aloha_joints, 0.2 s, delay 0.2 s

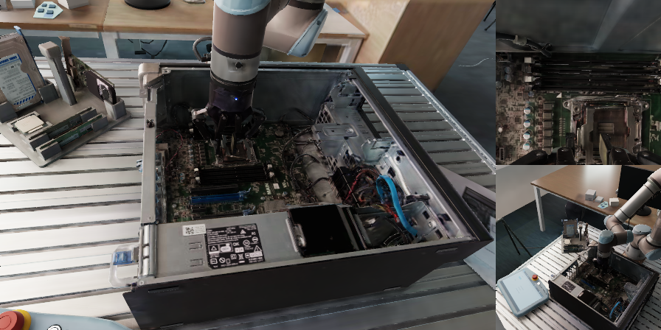R joints 56 -96 142 -137 -90 -34, 344 -77 57, 0 0 -100, 0 100 0, 28. Camera 766 -171 493, -63 22 -75, 19 97 13
[0.969, -1.682, 2.483, -2.383, -1.576, -0.597, 0.32]

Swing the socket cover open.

[0.999, -1.724, 2.468, -2.322, -1.576, -0.567, 0.32]
